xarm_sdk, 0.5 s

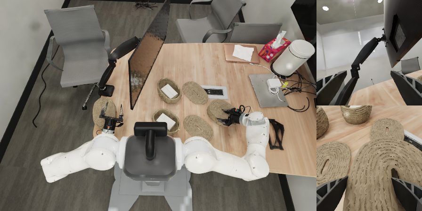R 347 -470 90, 45 55 -71, 77 -64 -1, 70. L 348 257 206, 92 -18 36, -8 -96 -26, 79. Camera -160 -29 1204, 46 0 -89, 3 -100 1
right.set_servo_cartesian([346.5, -469.6, 90.1, -179.4, -45.0, 50.0])
right.set_gripper_position(745)
left.set_servo_cartesian([348.1, 257.4, 205.7, -36.1, -63.3, -151.7])
left.set_gripper_position(850)

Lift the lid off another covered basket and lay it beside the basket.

right.set_servo_cartesian([343.3, -498.5, 119.9, -179.2, -47.3, 43.8])
right.set_gripper_position(594)
